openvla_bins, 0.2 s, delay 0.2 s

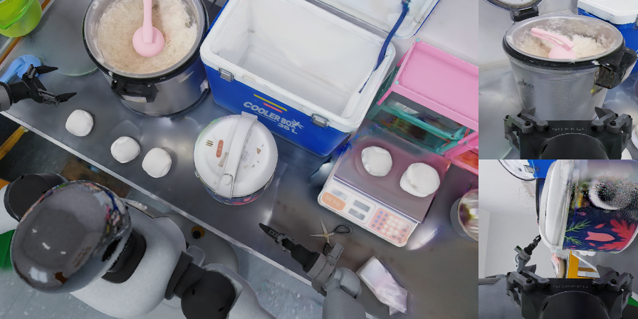R 61 192 1217, -80 -57 18, 7 20 98, 102. L -508 -234 1211, 64 -34 69, 63 75 -21, 102. Camera 1397, 0 -26 -97

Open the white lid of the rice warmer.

106 116 115 124 126 141 255 128 128 128 128 128 128 255
